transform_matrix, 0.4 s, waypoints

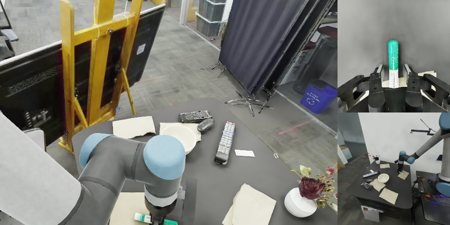R 459 -196 24, 0 0 -100, -60 -80 0, 36. Camera 336 -394 613, 39 65 -66, 89 -45 8
matrix: 0.801 -0.598 0.001 0.459 -0.598 -0.801 0.000 -0.196 0.001 -0.001 -1.000 0.024; gripper: 0.036

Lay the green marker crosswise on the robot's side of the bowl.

matrix: 0.801 -0.599 0.000 0.459 -0.599 -0.801 0.001 -0.196 0.000 -0.001 -1.000 0.023; gripper: 0.000
